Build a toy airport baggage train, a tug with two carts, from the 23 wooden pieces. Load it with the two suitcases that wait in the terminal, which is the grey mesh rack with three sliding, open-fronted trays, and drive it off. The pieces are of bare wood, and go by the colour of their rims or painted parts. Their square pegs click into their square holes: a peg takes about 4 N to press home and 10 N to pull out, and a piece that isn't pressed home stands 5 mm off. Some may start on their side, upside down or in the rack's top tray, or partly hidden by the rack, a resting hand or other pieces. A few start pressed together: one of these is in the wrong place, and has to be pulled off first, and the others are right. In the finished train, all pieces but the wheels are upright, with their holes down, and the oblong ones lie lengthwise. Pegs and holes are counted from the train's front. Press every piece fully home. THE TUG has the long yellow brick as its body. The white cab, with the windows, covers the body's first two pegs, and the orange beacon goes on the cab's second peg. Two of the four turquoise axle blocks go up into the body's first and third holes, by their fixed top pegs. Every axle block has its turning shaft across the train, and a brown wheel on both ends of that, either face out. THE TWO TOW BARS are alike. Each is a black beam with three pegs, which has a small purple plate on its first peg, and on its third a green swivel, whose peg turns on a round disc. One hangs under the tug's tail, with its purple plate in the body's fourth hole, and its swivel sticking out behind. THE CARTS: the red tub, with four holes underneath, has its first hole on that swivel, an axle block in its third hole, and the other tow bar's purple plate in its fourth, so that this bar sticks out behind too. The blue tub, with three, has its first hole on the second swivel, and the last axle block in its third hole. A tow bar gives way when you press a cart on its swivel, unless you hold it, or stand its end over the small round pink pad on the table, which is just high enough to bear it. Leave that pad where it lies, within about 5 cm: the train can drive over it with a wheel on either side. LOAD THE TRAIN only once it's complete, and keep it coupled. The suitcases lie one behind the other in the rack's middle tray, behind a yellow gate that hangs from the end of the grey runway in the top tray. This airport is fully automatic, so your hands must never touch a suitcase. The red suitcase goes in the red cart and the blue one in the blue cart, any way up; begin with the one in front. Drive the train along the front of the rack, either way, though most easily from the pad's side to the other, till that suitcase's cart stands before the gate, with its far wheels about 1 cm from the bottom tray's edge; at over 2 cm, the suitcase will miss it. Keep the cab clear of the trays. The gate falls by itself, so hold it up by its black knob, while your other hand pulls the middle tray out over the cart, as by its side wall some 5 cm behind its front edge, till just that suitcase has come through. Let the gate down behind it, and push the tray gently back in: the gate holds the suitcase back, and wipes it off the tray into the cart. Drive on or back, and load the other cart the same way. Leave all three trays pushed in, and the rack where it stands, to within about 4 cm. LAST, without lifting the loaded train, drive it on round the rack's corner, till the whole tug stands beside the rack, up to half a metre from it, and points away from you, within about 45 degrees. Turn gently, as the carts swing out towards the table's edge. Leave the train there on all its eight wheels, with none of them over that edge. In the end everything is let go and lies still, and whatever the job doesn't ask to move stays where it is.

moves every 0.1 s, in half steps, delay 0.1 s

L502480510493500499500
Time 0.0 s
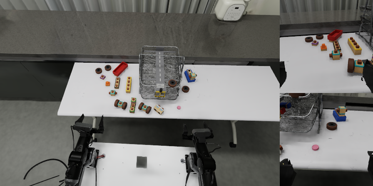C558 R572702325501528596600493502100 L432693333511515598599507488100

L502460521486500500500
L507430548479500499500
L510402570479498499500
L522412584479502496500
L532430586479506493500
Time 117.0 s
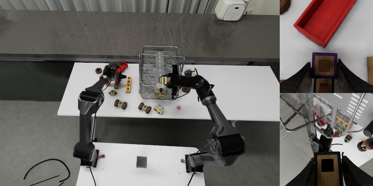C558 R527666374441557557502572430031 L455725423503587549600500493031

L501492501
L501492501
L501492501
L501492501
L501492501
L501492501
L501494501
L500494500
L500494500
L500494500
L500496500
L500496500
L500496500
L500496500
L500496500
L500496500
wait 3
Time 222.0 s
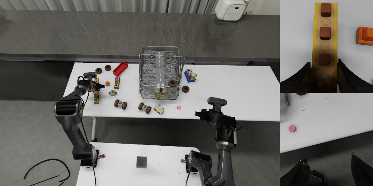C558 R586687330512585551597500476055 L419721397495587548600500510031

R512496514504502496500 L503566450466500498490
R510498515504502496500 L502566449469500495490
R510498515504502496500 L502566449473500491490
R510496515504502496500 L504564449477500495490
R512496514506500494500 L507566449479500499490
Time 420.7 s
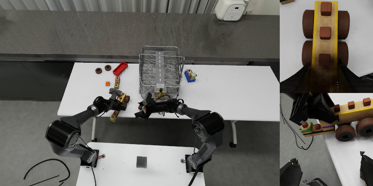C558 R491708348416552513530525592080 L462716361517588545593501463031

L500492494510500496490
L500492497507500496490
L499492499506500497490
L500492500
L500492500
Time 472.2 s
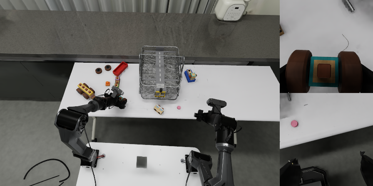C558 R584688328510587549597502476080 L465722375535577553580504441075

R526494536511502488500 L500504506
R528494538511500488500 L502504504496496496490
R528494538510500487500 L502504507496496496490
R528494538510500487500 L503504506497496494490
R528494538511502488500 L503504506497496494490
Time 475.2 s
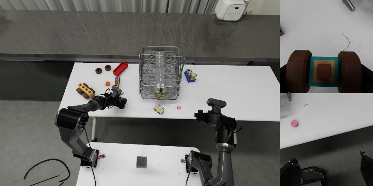C558 R584688328510587549597502476080 L465723375536578552579504439075

R528494538511502488500 L500528503493490496490
R528494538510502487500 L500524503493490496490
R528494538511502488500 L501524501491492497490
R526494536511500488500 L501526501491492497490
R526494536511500488500 L500522503494492497490
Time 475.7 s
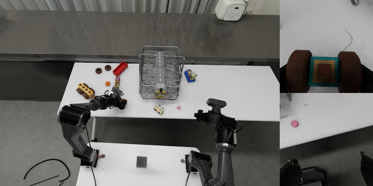C558 R584688328510587549597502476080 L464728375535579550581502441075

R528494538511500488500 L502520504494492497490
R528494538510502487500 L502520504496492496490
R528494538510502487500 L502516504496492496490
R526494536511502488500 L503510503497492497490
R528494538511500488500 L501510501497494497490
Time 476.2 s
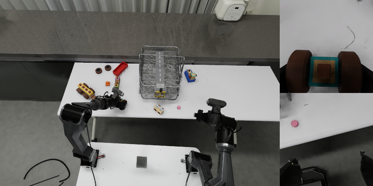C558 R584688328510587549597502476080 L464730375534580549582500442075

R529494536511500488500 L501510501496494499490
R529494536511502488500 L501510501496494499490
R528494538511502488500 L501510501496494499490
R526494536511502488500 L503510500497496497490
R526494536511500488500 L501510501497496497490
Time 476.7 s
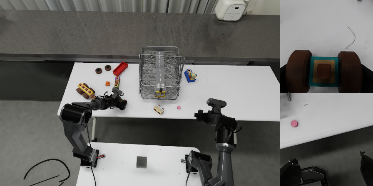C558 R584688328510587549597502476080 L464730375534580549582500443075

R525494538511500488500 L501510501497496497490
R526494536511500488500 L503512500496494496490
R528494538510502487500 L501512499494494497490
R528494538510502487500 L501510499494494497490
R525494538510502490500 L501512499494494497490
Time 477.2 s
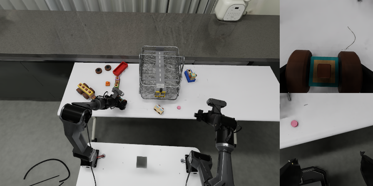C558 R584688328510587549597502476080 L464730375534580549582501442075

R526494536511500488500 L503510500497496497490
R528494538511500488500 L503510500497496497490
R528494538511502488500 L503510500497496497490
R529494536511502488500 L501512499496494496490
R529494536511502488500 L501512499496494496490
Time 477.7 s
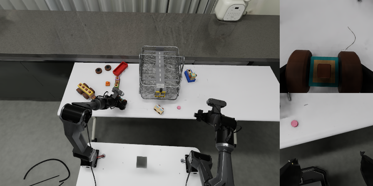C558 R584688328510587549597502476080 L464730376534580549582501442075

R526494536511500488500 L501512499494494497490
R526494536511500488500 L503512497494494497490
R528494538511500488500 L501512499494494497490
R528494538510502487500 L501512499494496497490
R528494538510502487500 L501510499497496497490
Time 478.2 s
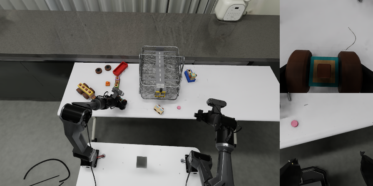C558 R584688328510587549597502476080 L464730376534580549582500443075

R526494536511502488500 L501510499497496497490
R528494538511500488500 L501512499
R528494538511500488500 L501512496494494497490
R529494536511502488500 L501512496494494497490
R528494538511502488500 L501512496494494497490
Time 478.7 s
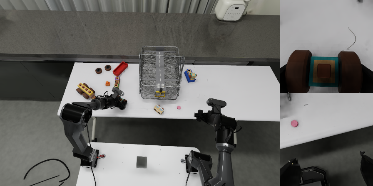C558 R584688328510587549597502476080 L464730376534580550582501442075

R528494538511502488500 L501512496494496497490
R528494538511502488500 L503510497496496499490
R516486535510492484506 L503510497496496499516
R504478534507482479506 L503510497497496497516
R489462526506470473500 L503510497497496497511
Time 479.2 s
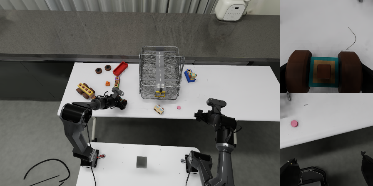C558 R584687328510586549598501478084 L464730376534580549582501443084

R481452520504464470500 L501510499497496497500
R479454519505462469500 L497506494494494497500
R479458519505460469500 L493502490494494497500
R478476529505460469500 L488492486494492497500
R475490537504458470500 L488482483497494497500
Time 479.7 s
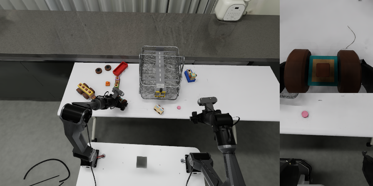C558 R576682326509588547599487506085 L464730375534581548581501442090

R473500546505458469500 L487476485497492494500
R469504550505456469500 L486476486497490494500
R467508552502456469500 L490476490495482487500
R464512552501456467500 L494476492494474480500
R463514550501456467500 L496478496494472478500
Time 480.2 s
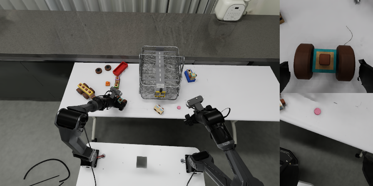C558 R569683329508589545590474535085 L462725373534580550584499445090

R463514550502454469500 L496482499492474479500
R463514548502454469500 L497482500492476479500
R462512549504454470500 L497484500494476480500
R460512550504454470500 L499486499494480483500
R460512550504452470500 L499488499495480485500
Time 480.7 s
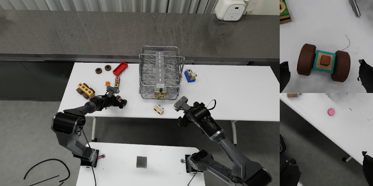C558 R560689332511592539569465564085 L462720372536577552589487457090

R459512549502452472500 L499494499495484487500
R457512548504450473500 L497498500497488492500
R456512549504450473500 L497502500496490493500
R456512549504450473500 L499502501496492493500
R456512549504450473500 L499502501497492494500
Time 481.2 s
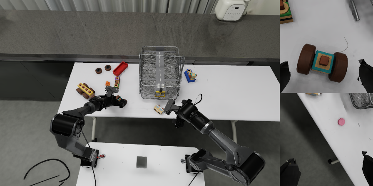C558 R553693334514593535544463582085 L462719372537576553590484461090

R454514548504450473500 L499502501498494496500
R456514546504450473500 L497502503498494496500
R454514545504450473500 L497502503498492496500
R454512545505448474500 L497504503497492494500
R454512545504448476500 L499504501497492494500
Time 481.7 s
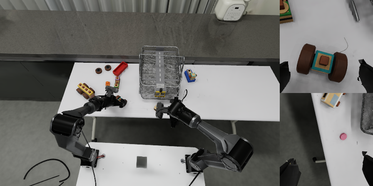C558 R544697338518593532512466593085 L462718372537576553590484461090

R453514546504448476500 L497504500496492496500
R453514546504448476500 L497504500496492496500
R452512545504448476500 L499504501497494497500
R453510544504448476500 L499502501498494496500
R453512544504448476500 L497502503498494496500
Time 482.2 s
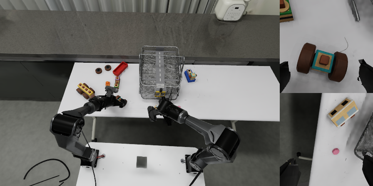C558 R535702341521593531479473594085 L462719372537576553591483462090

R453514544504448476500 L497502503498494496500
R460524550502450474500 L499502501498494496500
R467534557502452472500 L499502501498492496500
R480524550505464480500 L499502501498492496500
R486522547505468483500 L497502503497492494500
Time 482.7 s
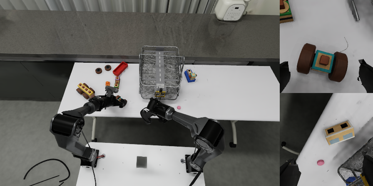C558 R526709346526591531450486585085 L462719372537576553591483461090

R488520547507470484500 L497502503498492496500
R488520547507470484500 L497504503498492496500
R493516545507474484500 L497504503497494497500
R497504538508480488500 L497504503496492496500
R499500535508482491500 L499504501496492496500
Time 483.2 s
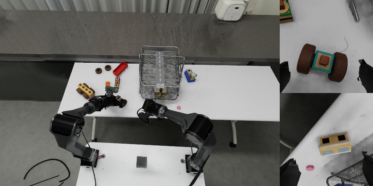C558 R524716350531590530438494578085 L462719372537576553591483461090

R501498534510482493500 L499502504498494496500
R499500535508482491500 L499502504498494496500
R499500535508482491500 L499502504500494497500
R499500535508482491500 L499502504498494496500
R501500534508482491500 L499502504498492496500
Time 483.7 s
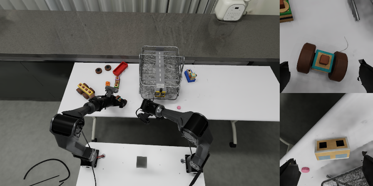C558 R523720352533590530434499575085 L462719372537576553591483461090

R502494532508484494500 L497502503498492496500
R502488530510486496500 L497502503498492496500
R504484528511488497500 L497502503498492496500
R503484525511490497500 L497502503497492494500
R503484525511490497500 L497504503496492496500
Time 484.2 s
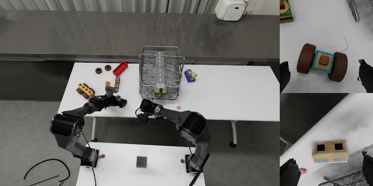C558 R523721352533589530432501573085 L462718372537576553591483461090

R503484525511490497500 L499504501497492497500
R503484525511490497500 L499502501498494496500
R503484525511490497500 L499502504498494496500
R503486523510492498500 L497502503498494496500
R503488514506494500500 L497502503498492496500
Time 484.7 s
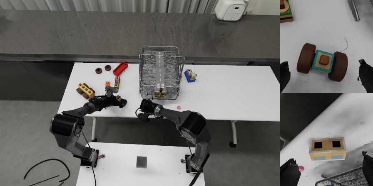C558 R523720354534588533430500571085 L462719372537576553591483461090

R503492508 L499502504498492496500
R502492504 L497502503498492496500
R502492504 L497502503498492496500
R502492504 L497502503497494497500
R500492503 L499504501497494497500
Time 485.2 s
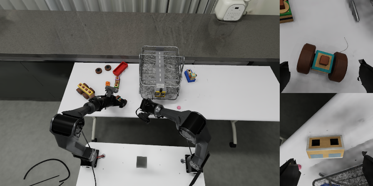C558 R523720355534588534429500570085 L462718372537576553591483461090

R500492503 L497504503497492494500
R500492503 L499502504498492496500
R500492503 L499502504498494496500
R500494503 L497502503498492496500
R500494503 L497502503498492496500
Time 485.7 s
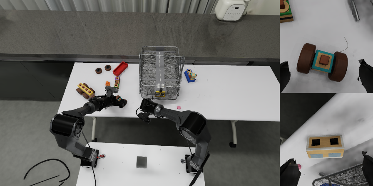C558 R523720355533588534429500570085 L462719372537576553591483461090

R501496501 L499502504498492496500
L497502503498492496500
L497502503497494497500
L497504503497494497500
L497504503498492496500
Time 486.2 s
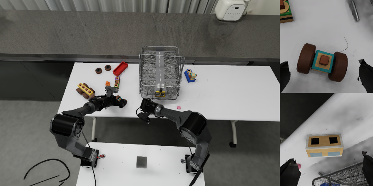C558 R523719355533588535429499570085 L462719372537576553591483461090

L499502504498492496500
L499502504498494496500
L497502503496492496500
L497504503497492497500
L497502503498494496500
